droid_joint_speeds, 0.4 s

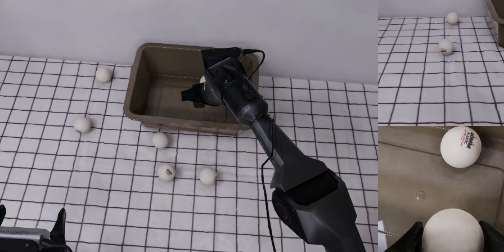R joints 33 149 -142 -8 64 21, 518 13 68, 38 11 -92, 25 -97 -2, 39. L joints 4 0 1 -8 24 7, 174 303 157, 93 6 -36, 5 -100 -3, 100. Camera 2 8 815, 50 5 -86, 11 -99 0

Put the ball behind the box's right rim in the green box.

[0.04, 0.07, 0.14, -0.13, -0.16, 0.23, 0.66, 0.00, 0.00, 0.00, 0.00, 0.00, 0.00, 0.00]
